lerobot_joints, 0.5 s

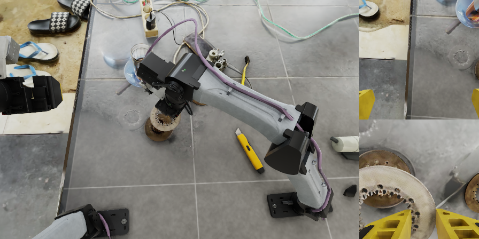R joints 53 136 133 -76 8 3, 321 64 110, 21 6 -97, 75 -66 12, 22. L joints 13 77 99 -84 7 11, 275 366 306, 48 0 -88, 2 -100 1, 94. Camera 53 90 685, 36 -7 -93, -9 -100 4
{"right_j1.pos": 52.7, "right_j2.pos": 136.0, "right_j3.pos": 132.7, "right_j4.pos": -76.4, "right_j5.pos": 7.7, "right_j6.pos": 2.5, "right_grip.pos": 24, "left_j1.pos": 13.3, "left_j2.pos": 77.0, "left_j3.pos": 98.8, "left_j4.pos": -83.5, "left_j5.pos": 6.6, "left_j6.pos": 10.5, "left_grip.pos": 100}

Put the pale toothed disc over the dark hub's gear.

{"right_j1.pos": 53.4, "right_j2.pos": 140.4, "right_j3.pos": 136.6, "right_j4.pos": -75.7, "right_j5.pos": 9.3, "right_j6.pos": -1.0, "right_grip.pos": 18, "left_j1.pos": 13.3, "left_j2.pos": 77.0, "left_j3.pos": 98.8, "left_j4.pos": -83.5, "left_j5.pos": 6.6, "left_j6.pos": 10.5, "left_grip.pos": 100}
